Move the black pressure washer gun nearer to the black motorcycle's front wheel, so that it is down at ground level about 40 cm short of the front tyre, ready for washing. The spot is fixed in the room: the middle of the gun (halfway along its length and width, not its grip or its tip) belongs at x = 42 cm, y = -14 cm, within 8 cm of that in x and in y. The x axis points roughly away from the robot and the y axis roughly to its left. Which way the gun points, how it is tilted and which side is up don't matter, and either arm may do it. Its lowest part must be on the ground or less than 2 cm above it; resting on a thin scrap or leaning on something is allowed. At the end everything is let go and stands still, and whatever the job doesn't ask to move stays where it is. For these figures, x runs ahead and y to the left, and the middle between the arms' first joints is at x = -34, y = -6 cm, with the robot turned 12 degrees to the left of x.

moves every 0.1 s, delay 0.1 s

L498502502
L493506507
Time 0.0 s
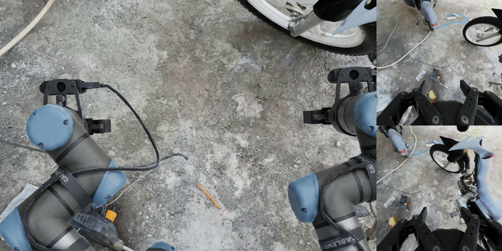C564 R578799404499588547600499504087 L440800399500589546600498504087

L485514516498500500500
L477524525497501500500
L470534533495501500500
L466545538495501500500
L464556543494501500500
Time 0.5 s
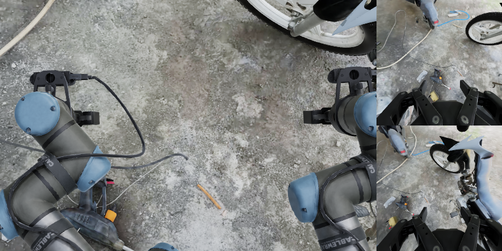C564 R578799404499588547600499504087 L431810408500591542600499503087

L465568546494502500500
L467579548493502500500
L472590547493502500500
L477601544492502500500
L484610539492503501500
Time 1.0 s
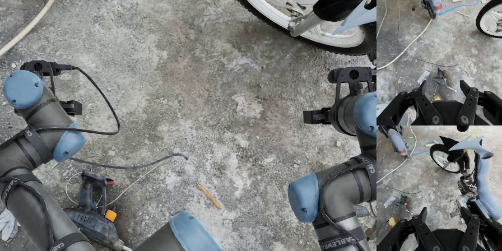C564 R578799404499588547600499504087 L416844429501595532600499501087

L491617532491503501500
L500621523492503502500
L507623513492503502500
L515623503492503502500
L520621494491503502500
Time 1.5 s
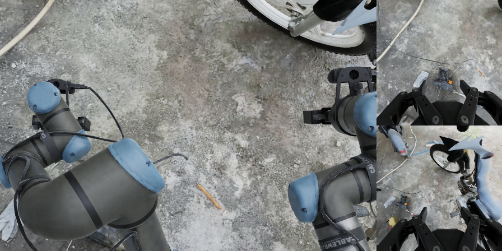C564 R578799404499588547600499504087 L414897441499598520600502496087

L525615484492503502500
L528608476493503502500
L530598469493503502500
L530588465493502502500
L529576462494502503500
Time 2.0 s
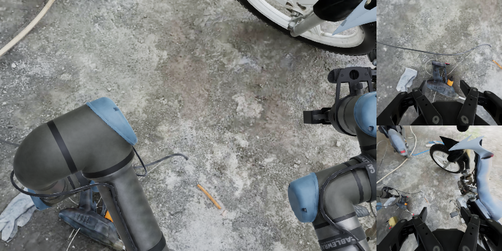C564 R578799404499588547600499504087 L426946432496600508599504491087

L526565463495502502500
L523553465496503502500
L519541470496502501500
L515529476497501502500
L509518486
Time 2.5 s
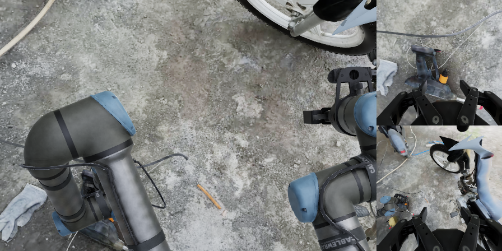C564 R578799404499588547600499504087 L436972416493600501599507487087

L504508494
L501502498
hold
hold
hold
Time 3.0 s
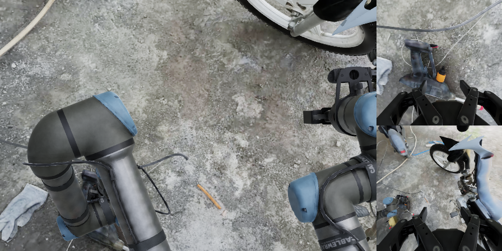C564 R578799404499588547600499504087 L438975414492600500599508487087

hold
L497506501500500500480
L495512502500499500480
L494515502500499500481
L495515501500499500495
L496515500500499500500
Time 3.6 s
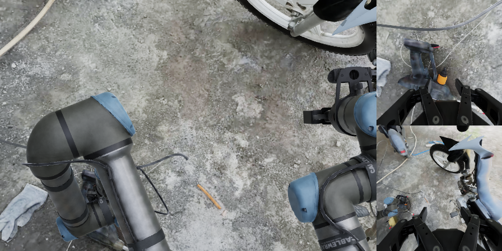C564 R578799404499588547600499504087 L436979414492600500599508488067

L496515500
L498515500
L498516500
L499517500
L499515500
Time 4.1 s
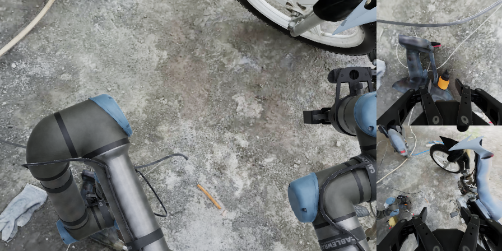C564 R578799404499588547600499504087 L435985414492600500599508489067

L499515500
L499516500
L499515500
L499514500
L499513500
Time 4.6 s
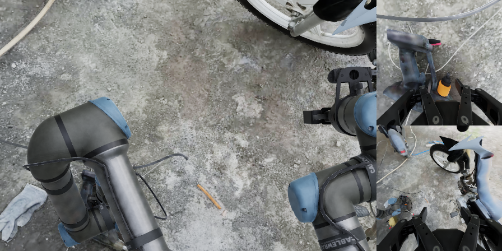C564 R578799404499588547600499504087 L435992415492600500599508489067

L499511500
L499509499
L499504499500499500460
L499502500500499500460
L500500500500499500460
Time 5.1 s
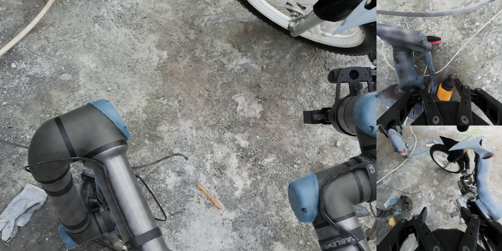C564 R578799404499588547600499504087 L434996415492600500599508489059

L501500500500500499460
L501499500500500499460
L501499500500500499460
L501493500
L500487500
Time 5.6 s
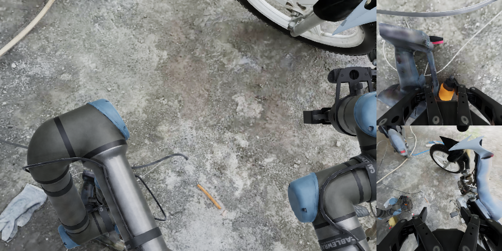C564 R578799404499588547600499504087 L434996414493600500599507490052

L499482503
L499483506
L498483508
L499484507
L498483507
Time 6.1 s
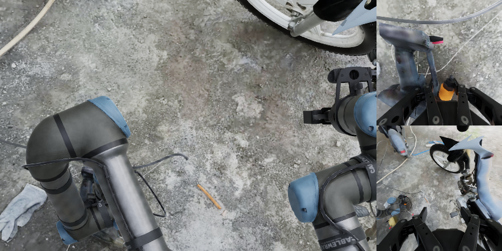C564 R578799404499588547600499504087 L434989416493600500599507490052

L499486506
L499491504
L499497502
hold
L499499502
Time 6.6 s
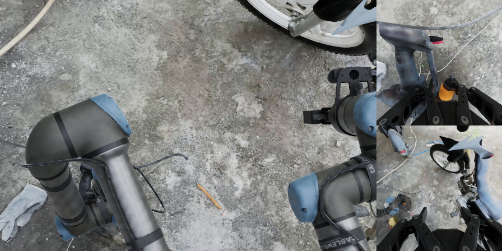C564 R578799404499588547600499504087 L434985417493600500599507490052

L499499502
L499499501
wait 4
L503500504
L512501515500498500490
L526501529500495500490
L542501543500493500490
L556499550500492500490
L568496555500491500490
L577492553500490500490
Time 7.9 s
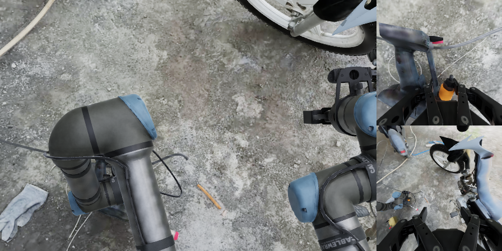C564 R578799404499588547600499504087 L450985433493600500600507498052

L583488549500490500490
L584486541500491500490
L578485532500492500490
L563487521500493500490
L541491512500496500490
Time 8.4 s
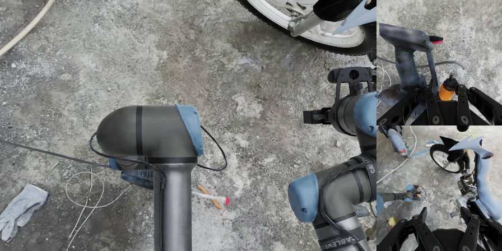C564 R578799404499588547600499504087 L486980452493600499599507513052

L518496505
L505499502
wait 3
L502501502
L508504511500498500490
L518508523500497500490
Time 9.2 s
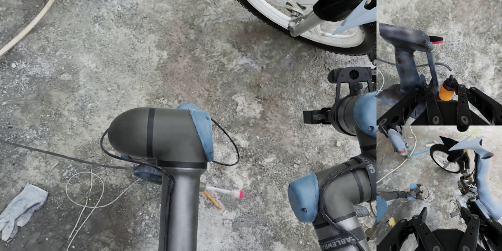C564 R578799404499588547600499504087 L493978455493600499599507515052

L528513532499495500490
L537515539499495500490
L545516544500494500490
L552516545500493500490
L558515543500493500490
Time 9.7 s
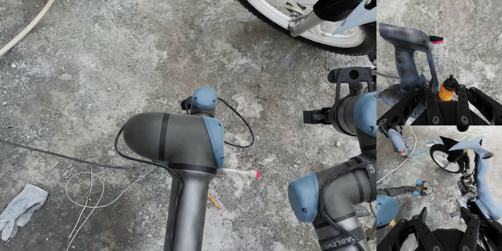C564 R578799404499588547600499504087 L509982472493600499597507523052

L561512538499492500490
L563510532499493500490
L561507525499492500490
L557505519500493500490
L551503512500494500490
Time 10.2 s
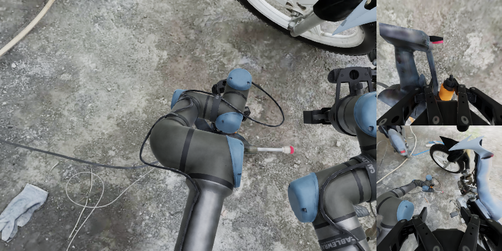C564 R578799404499588547600499504087 L536986488494600498594507534052

L543502507499495500490
L533502502499496501490
L520502500
L508503498
L501503499
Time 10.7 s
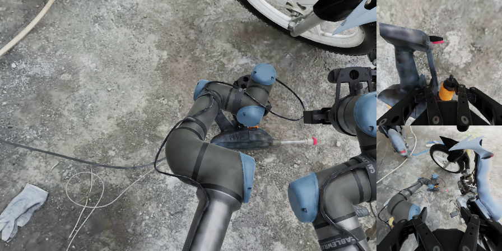C564 R578799404499588547600499504087 L552985491493600497591507540052

L499503498
L499503498
L499504498
hold
hold
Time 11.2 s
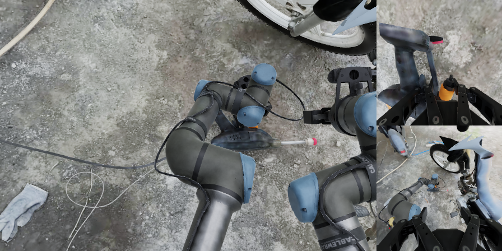C564 R578799404499588547600499504087 L553986491493600497591508540052

L499502498
L499501498
L500501499
hold
L501498502
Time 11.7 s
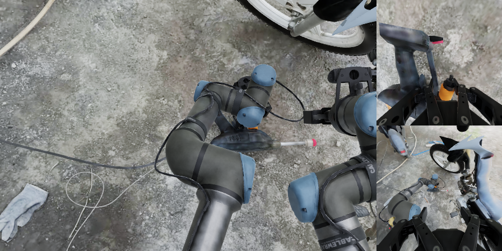C564 R578799404499588547600499504087 L552986491493600497591508540052

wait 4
L500506500
L500512500
L500517500
L500512500
L500512500
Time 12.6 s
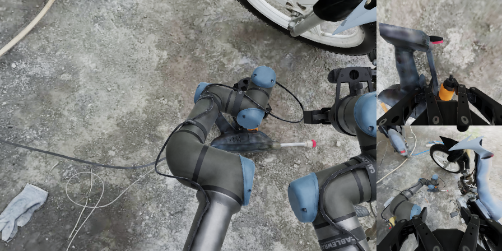C564 R578799404499588547600499504087 L552990491493600497591508540052

L500513500
L500514500
L500510500
L500505501500500500514
L500502501500500500511
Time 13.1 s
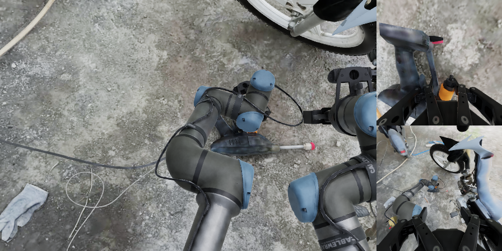C564 R578799404499588547600499504087 L552995491493600497591508540052

L500501500500500499511
L500501500500500499507
hold
L500497503
hold
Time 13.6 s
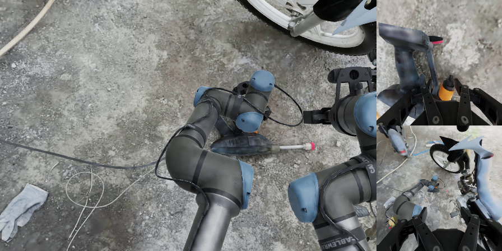C564 R578799404499588547600499504087 L553995491494600497591507540063

hold
hold
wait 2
L500494500
L501488500
L501483500
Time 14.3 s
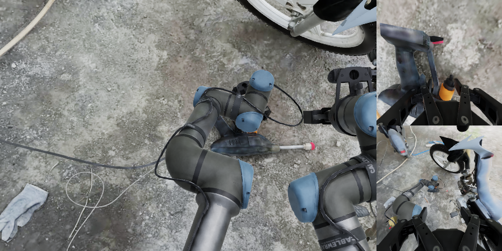C564 R578799404499588547600499504087 L552994491494600497591507540063

L501483501
L501489500
L502489500
L502488499
L502484499
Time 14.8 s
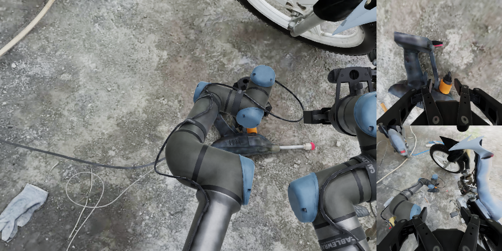C564 R578799404499588547600499504087 L553988492494600497591507540063

L502484499
L502484499
L502484499
L502485499500500501524
L501485499500500501524
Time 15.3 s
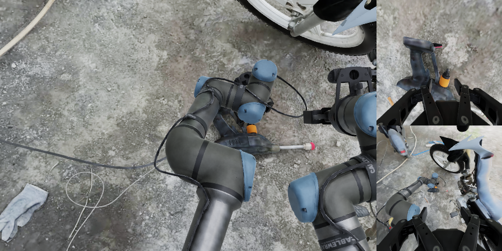C564 R578799404499588547600499504087 L553980492494600497591507540063

L501484499500500500524
L501484499500500500512
L501489500
L501495500
hold
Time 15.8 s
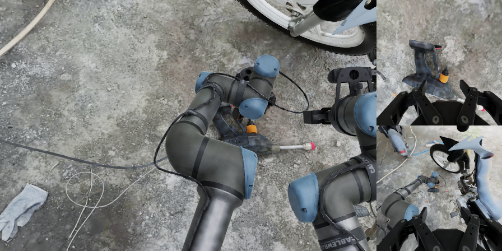C564 R578799404499588547600499504087 L554974492493600497591507541087

hold
hold
hold
hold
hold
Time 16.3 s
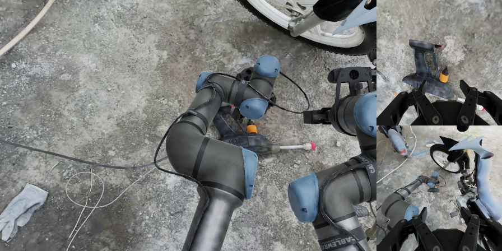C564 R578799404499588547600499504087 L554974492493600497591507540087

hold
hold
hold
hold
hold
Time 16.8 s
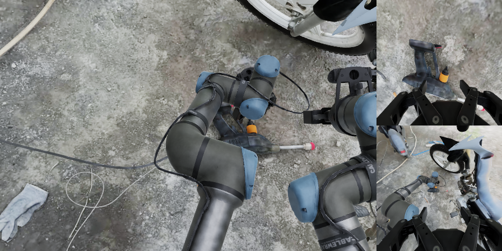C564 R578799404499588547600499504087 L554974492493600497591508540087

hold
hold
hold
hold
hold
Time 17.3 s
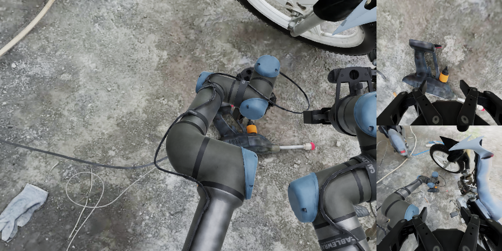C564 R578799404499588547600499504087 L554974492493600497591508540087

done
